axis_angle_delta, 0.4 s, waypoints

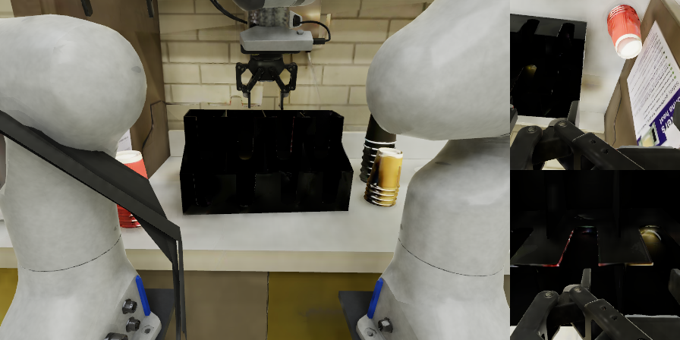R 436 -17 244, 20 0 -98, -4 100 -1, 75. L 207 216 414, 42 7 -91, -17 99 0, 88. Camera -314 3 354, 94 1 -35, 1 -100 1

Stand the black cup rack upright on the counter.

right position: -5.0 -2.4 6.5; rotation: 0.07 -0.98 -0.20 13.0
left position: 0.0 0.0 0.0; rotation: -0.20 0.03 0.98 0.5; gripper: 8.7
